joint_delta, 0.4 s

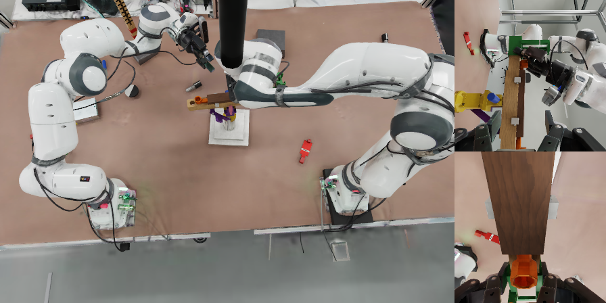R joints 51 3 7 -112 -18 93 -32, 309 -174 293, 6 -50 -87, 99 12 0, 43. L joints -6 54 -29 -70 -55 75 30, 435 41 321, -81 -59 1, 1 0 100, 60. Camera -177 11 1164, 29 -1 -96, -6 -100 0

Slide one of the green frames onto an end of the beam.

R505532503536500491506460 L500500500500500500500499
